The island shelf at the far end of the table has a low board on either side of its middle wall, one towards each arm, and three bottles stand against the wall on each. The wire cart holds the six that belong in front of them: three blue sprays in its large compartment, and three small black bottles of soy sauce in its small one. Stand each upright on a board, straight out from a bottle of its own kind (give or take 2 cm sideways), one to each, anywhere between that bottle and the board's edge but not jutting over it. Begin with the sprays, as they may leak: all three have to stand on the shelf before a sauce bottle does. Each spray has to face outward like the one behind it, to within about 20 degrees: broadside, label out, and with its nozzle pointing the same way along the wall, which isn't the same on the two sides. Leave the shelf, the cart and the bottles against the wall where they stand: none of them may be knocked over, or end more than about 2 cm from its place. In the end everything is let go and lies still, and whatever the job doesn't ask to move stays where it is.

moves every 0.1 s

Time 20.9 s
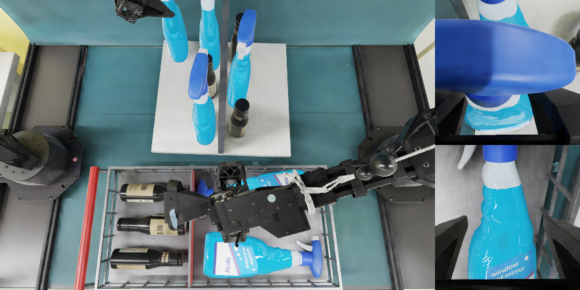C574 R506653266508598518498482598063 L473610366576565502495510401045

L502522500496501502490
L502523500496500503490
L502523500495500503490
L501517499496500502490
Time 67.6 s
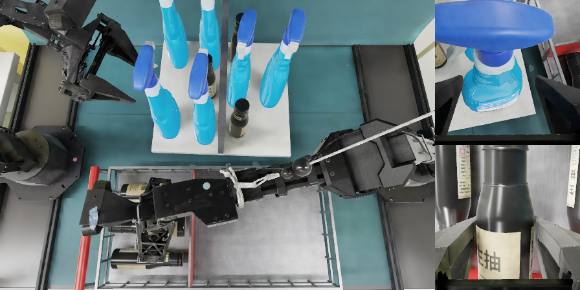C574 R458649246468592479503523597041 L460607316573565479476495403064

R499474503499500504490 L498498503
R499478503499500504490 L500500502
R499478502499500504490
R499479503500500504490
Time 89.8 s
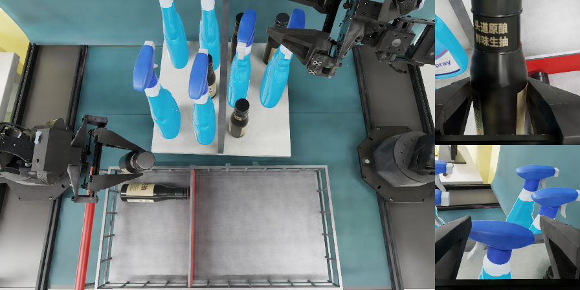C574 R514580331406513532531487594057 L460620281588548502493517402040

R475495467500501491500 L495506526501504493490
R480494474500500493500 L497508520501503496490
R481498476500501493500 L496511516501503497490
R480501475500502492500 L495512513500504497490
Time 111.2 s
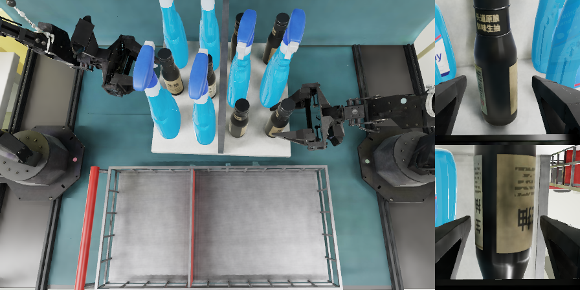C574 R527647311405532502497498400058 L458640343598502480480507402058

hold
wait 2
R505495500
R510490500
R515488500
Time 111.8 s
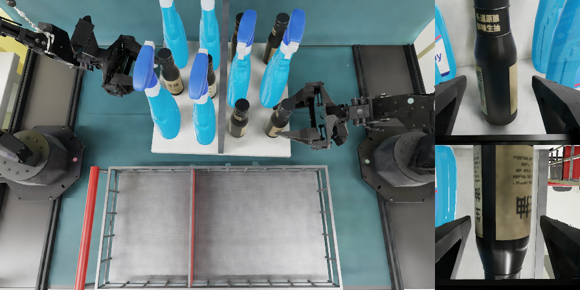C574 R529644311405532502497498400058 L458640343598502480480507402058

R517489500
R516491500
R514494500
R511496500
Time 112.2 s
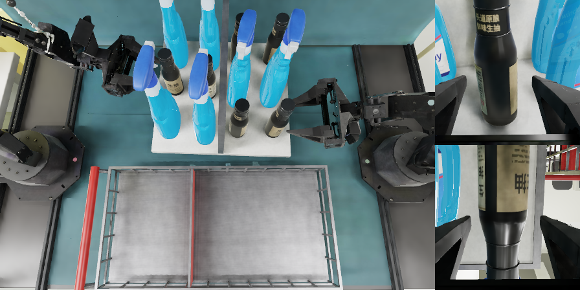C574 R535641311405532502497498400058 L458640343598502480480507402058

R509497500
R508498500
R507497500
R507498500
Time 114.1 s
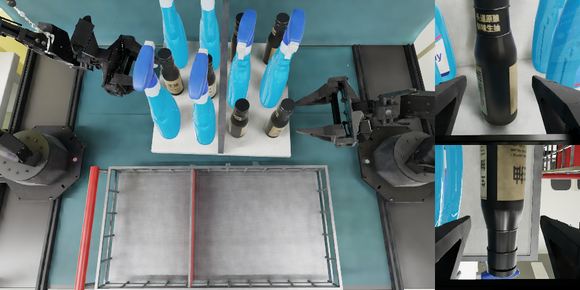C574 R539639310405532502497498400058 L458640343598502480480507402058

hold
hold
hold
hold
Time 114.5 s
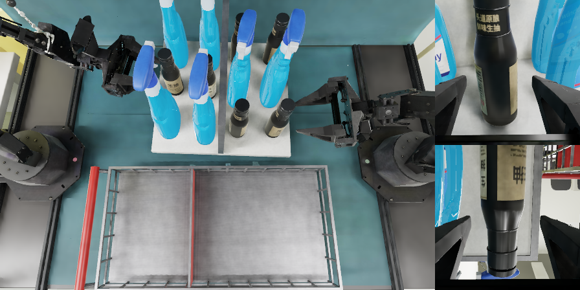C574 R539639310405532502497498400058 L458640343598502480480507402058

hold
hold
hold
hold
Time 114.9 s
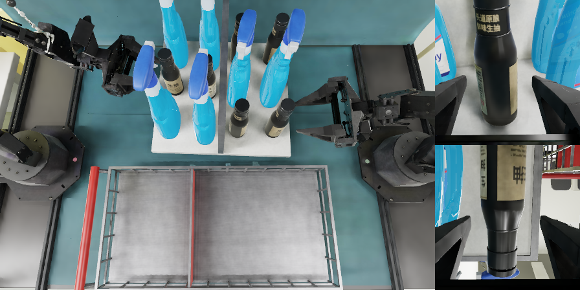C574 R539639310405532502497498400058 L458640343598502480480507402058

done
